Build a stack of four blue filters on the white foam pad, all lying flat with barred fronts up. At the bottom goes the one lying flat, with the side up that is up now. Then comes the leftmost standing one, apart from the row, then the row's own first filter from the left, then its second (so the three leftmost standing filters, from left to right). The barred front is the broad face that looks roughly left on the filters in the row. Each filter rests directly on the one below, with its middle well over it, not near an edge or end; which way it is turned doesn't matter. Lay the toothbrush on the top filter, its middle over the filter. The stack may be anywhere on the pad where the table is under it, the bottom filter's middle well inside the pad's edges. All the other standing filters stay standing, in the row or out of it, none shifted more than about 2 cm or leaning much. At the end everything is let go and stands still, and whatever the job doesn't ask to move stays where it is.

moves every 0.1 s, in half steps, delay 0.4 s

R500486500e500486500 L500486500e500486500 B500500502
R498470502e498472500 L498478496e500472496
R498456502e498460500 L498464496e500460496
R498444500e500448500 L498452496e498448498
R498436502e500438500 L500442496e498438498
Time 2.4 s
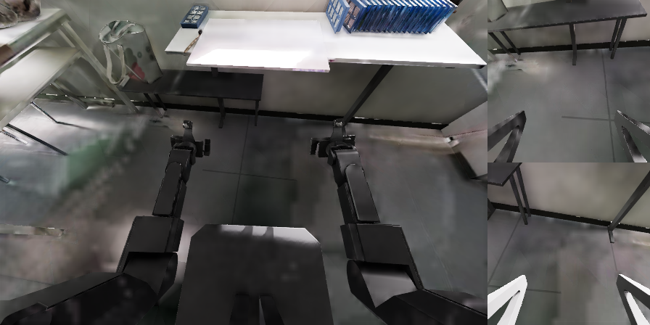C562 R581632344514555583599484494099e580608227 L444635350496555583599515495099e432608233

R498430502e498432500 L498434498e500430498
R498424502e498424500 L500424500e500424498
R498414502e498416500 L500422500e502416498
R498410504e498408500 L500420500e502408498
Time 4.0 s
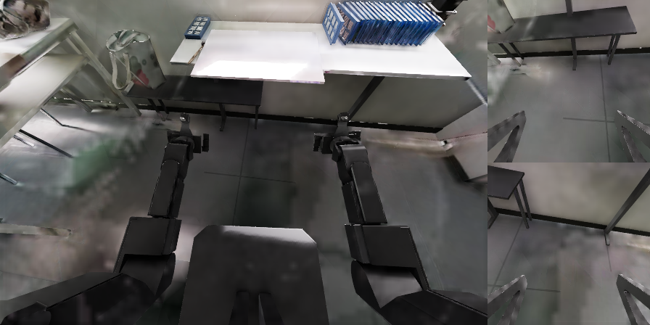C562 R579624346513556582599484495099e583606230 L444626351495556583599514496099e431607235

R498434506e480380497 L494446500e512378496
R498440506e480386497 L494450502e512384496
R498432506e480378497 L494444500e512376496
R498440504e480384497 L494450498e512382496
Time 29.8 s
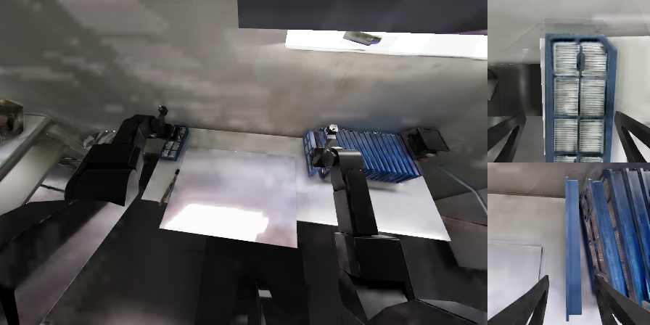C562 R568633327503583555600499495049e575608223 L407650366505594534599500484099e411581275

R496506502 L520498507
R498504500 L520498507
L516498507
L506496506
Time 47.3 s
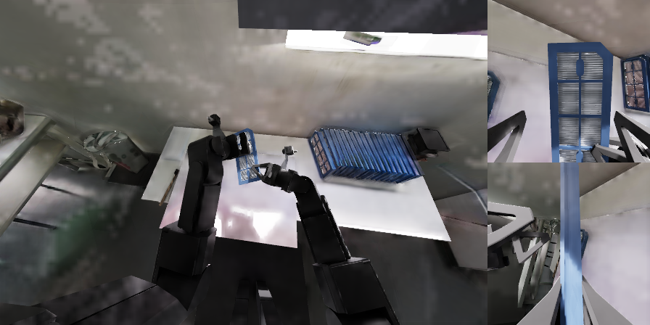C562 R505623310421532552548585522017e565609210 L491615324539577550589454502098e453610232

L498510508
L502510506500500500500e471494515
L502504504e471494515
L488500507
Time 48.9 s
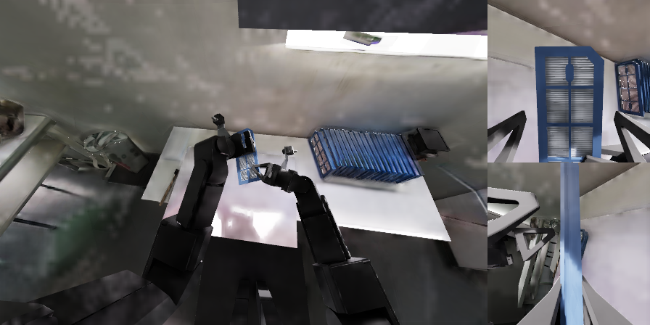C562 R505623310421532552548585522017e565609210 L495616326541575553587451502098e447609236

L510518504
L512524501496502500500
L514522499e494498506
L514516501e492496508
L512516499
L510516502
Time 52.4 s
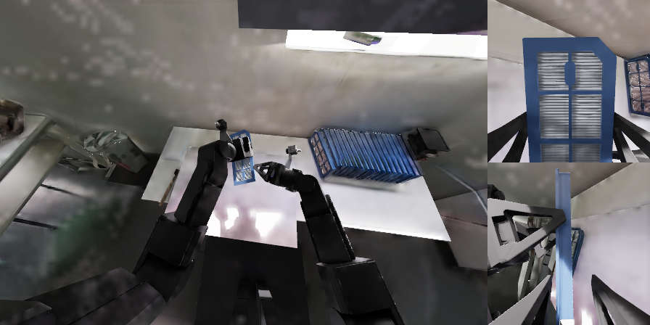C562 R510623310422536551551584519043e568609211 L493625328540577551589455499086e440608238

R559498511501504470500 L435536481491512526490
R551492514505504476500 L437534483493508524490
R553492512503502476500 L435534485493508526490
R559498511501502472500 L439536479491512526490
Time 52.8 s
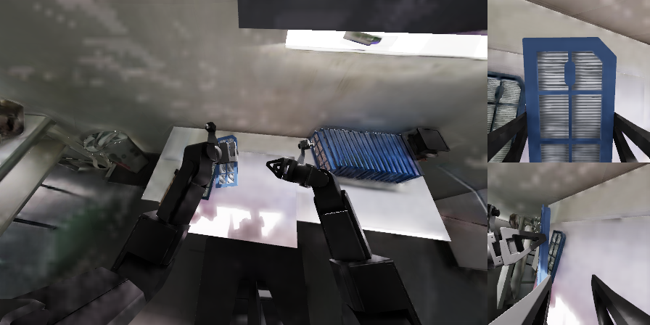C562 R521623312430548552564574518043e575608212 L479630326531584545595468495086e429605238

R553494514503504476500 L441534483493510524490
R557494513503504474500 L439538485493508524490
R567498513500504466500 L447544480493508522490
R579498516500504462500 L455550482493506518490
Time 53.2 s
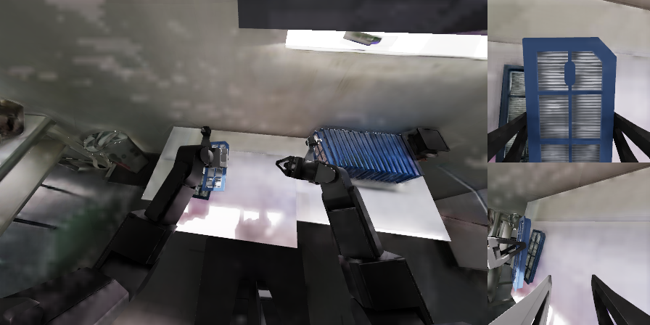C562 R531624314440560553577562516043e580607214 L469635324520590540598483489086e420602239

R575494517502502464500 L465552486495504514490e480488499
R571498515502502464500 L483548487496502508490e492494498
R573500513500502462500 L487542489496500504490
R573502513498502464500 L492524490
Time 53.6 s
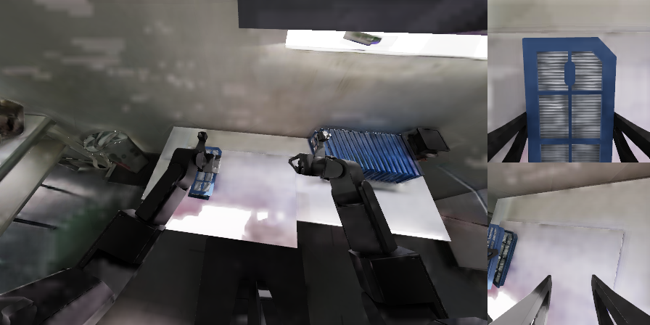C562 R544626317457572554589544512043e586605217 L459641322510593536598496483086e414599239

R573506515498504466500 L497514488
R548506508499502480500 L500510490
R540516502495502488500 L500510490
R546520502495502488500 L499510488
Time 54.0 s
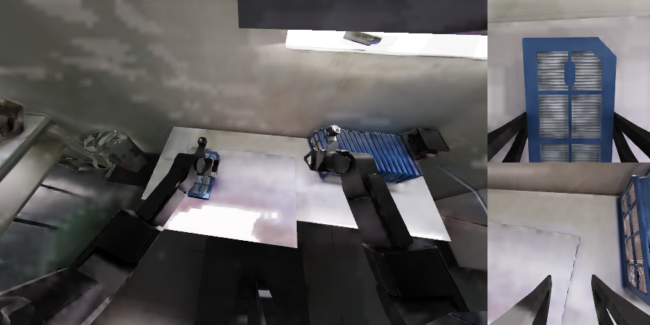C562 R559626321478580555597520511043e594602221 L456648322506593535598500482086e412598239

R552518504497502486500 L499510488
R546514504497502488500 L500510490
R536514502498502492500 L500508490
R532512503 L500506492
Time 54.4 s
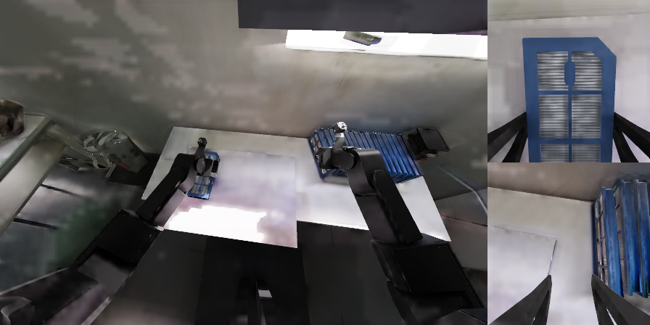C562 R568626322489582556599507510043e599599223 L456648322506593535598500482086e412598239

R532510501 L502504494
R530510501 L500502496
R526510499 L500502496
R526510499
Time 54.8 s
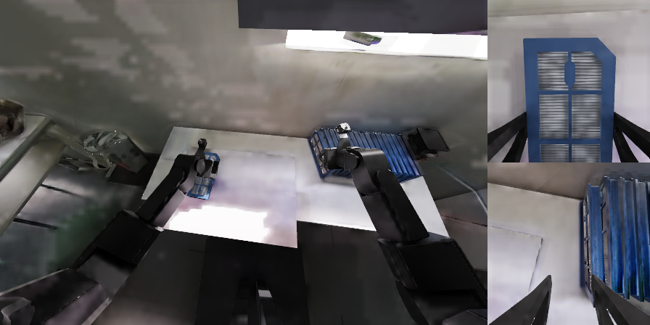C562 R574628323493583555600502510043e602597223 L456649321506594534598500482086e412598239

R526510499
R522510497498502496500
R516508497
R512506497
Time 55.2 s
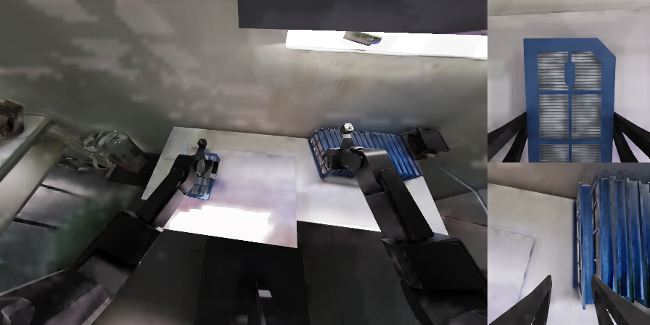C562 R577629324494583555600501510043e603597222 L456649321506594534598500482086e412598239

R510506496
R510506496
R510506498
R510506498
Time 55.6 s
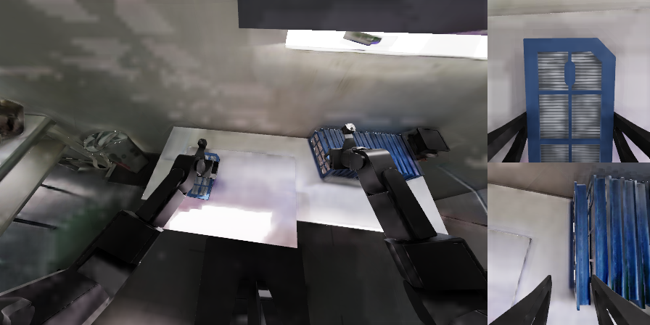C562 R579629324494583555600501509043e604596222 L456649321506594534598500482086e412598239

R506504498
hold
hold
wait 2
R502504506500500500488 L500502498498500500514
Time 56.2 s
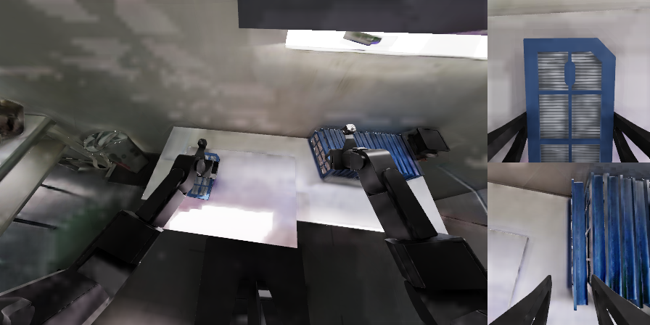C562 R580630324495583555600500509043e605596222 L456649321506594534598500482086e412598238

R503508512500500500488 L500502498498500500514
R503512516498500500477 L500494498500500500512
R501510524500500500484 L502480506
R499514524500500502479 L504456510
R495520518500498502487 L507434512
R494526510 L503420518508502500500
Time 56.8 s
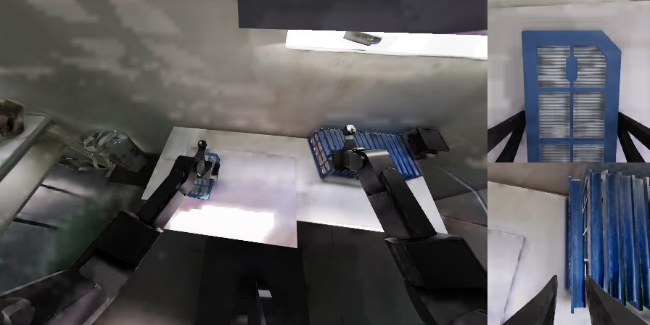C562 R581632324496584554600500508026e605596223 L455651320506594533598500483097e412598238

R494532504 L497418522510502502500
R492530500 L495440520510500502500
R492532496 L495458526510500502500
R489528480494500502500 L493470524508500502500e483484521
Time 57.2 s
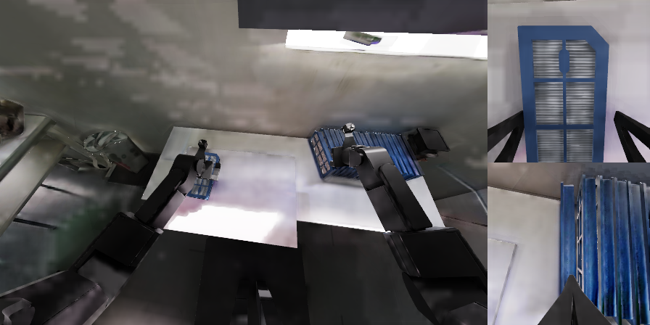C562 R584634328497583555600499508000e605595226 L457647317507595529598499482098e412598238

R490528462492500502500 L491470524510500502500e481482523
R489528442492500502500 L493472522508502502500
R491526424492500502500 L499474518506502500500
R488526420490498502500 L501480516
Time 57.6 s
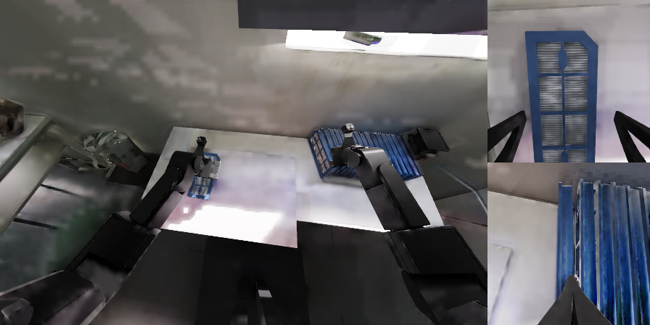C562 R584635331496581558600498509000e605595226 L457641317507595529598498482098e410597238

R492526420490498500500 L500488508
R496526420490500500500 L496494502
R494526420490498502500 L498496502e485486513
R500500500500500500500 L500500500 B500500500
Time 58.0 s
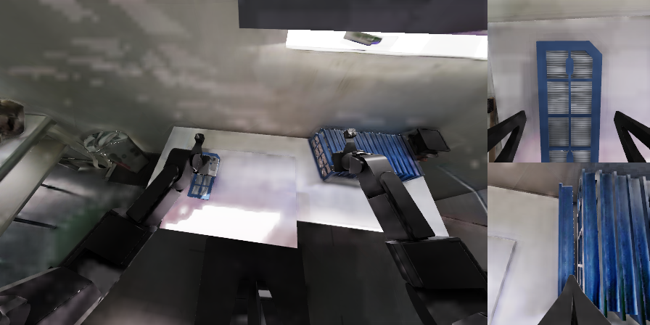C562 R584635324496581559600499508000e605596220 L456639319506595532598500482098e408596240

R500500500500500500500 L500500500500500500500 B500500500
R501498520 L508502498
R493510486 L508502498
R492506490 L508502498
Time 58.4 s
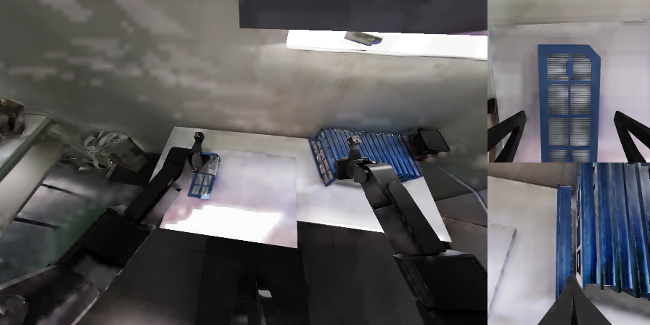C562 R585635317497581559600498508000e606595214 L456638320506594532598499482098e407595241

R490502496 L510502498
R490502496 L508502498
R492502496 L506502498
R492500496 L506502498
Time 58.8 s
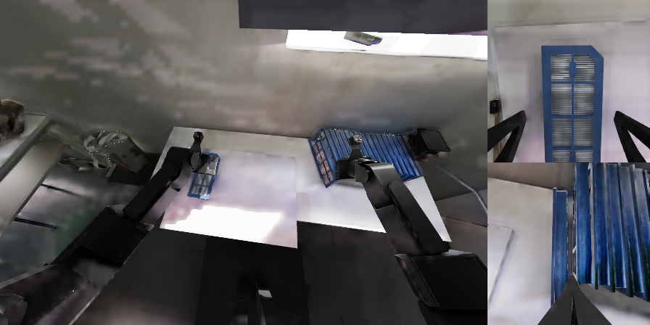C562 R586635319498580560600498507000e607594214 L455638320506594533598500482098e406594242

R492500498 L504500498
R492498500
R494498500
R494498500
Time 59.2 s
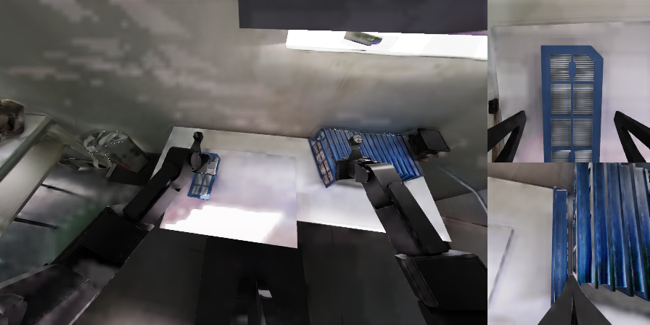C562 R586635319498580560600498507000e607594214 L455638320506594533599499483098e406594242

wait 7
R500488494496500500500
R499476488492498502500
R499476482494498502527
R503476484500498498527
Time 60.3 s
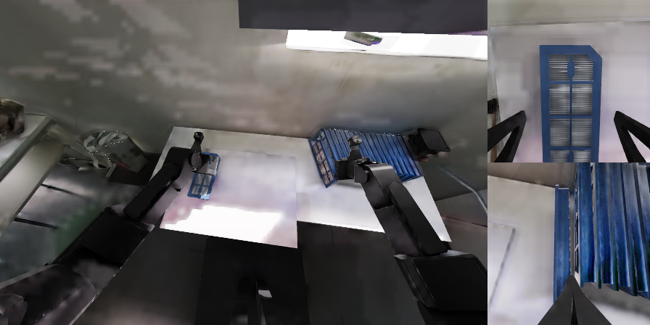C562 R585635318497580559600498507000e606594214 L455638320507594532599499483098e407594242

R507480482502500498519
R511482487
R510484490502500498524
R510486490502500498524
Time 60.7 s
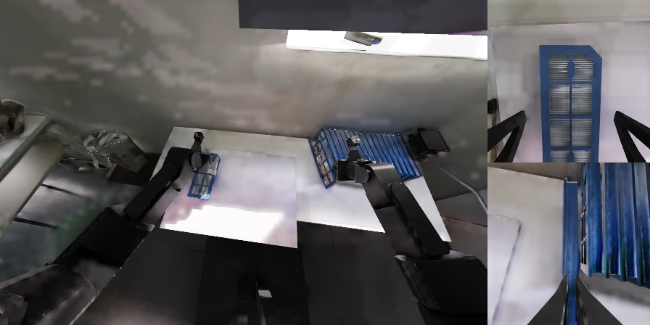C562 R583635315494584554600501509016e606594213 L455638320507594532599499483098e407595242

R512486489502500498512
R509486488
R510484494
R510486498
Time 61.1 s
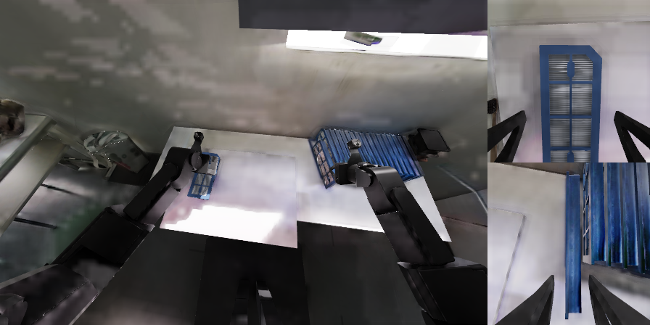C562 R582634312494584554600501509043e606594211 L455638320507594532599499483098e407595242

R512486503
R512486503
R512486503
R512486503
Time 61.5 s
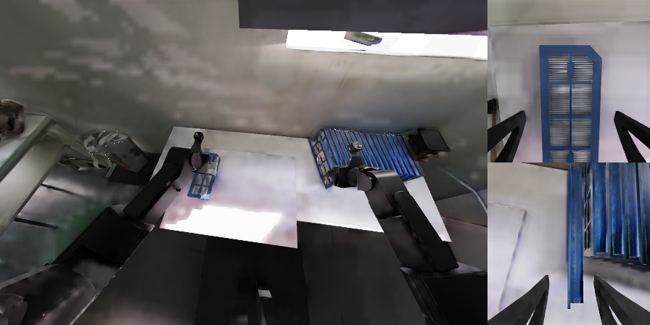C562 R582634309494584554600502509049e607594208 L456638320507594532599499483098e407595242

R508490502
R504496500
hold
hold
hold
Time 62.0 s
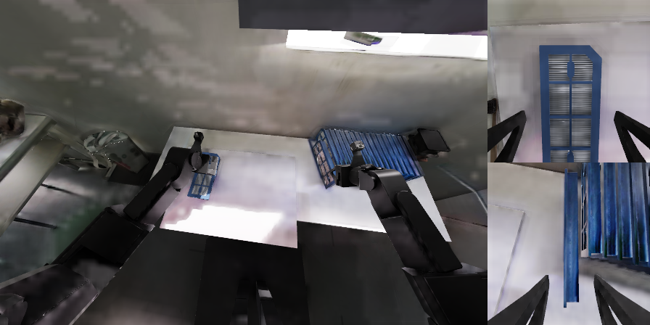C562 R583633310495584554600500509049e607593208 L456638320507594532599499483098e407595242

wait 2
R496514502
R492526504502502500500
R492536502
R494536498494502498500
R492536496494502500500
R494532500
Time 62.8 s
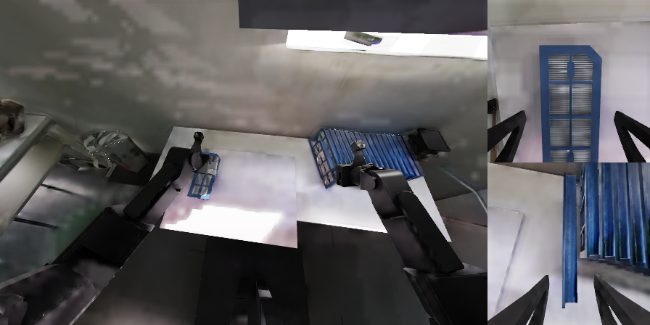C562 R583632311495582556600500509049e607593208 L456638320507594532599499483098e407595242

R496534498
R496532498
R494532498
R494532498
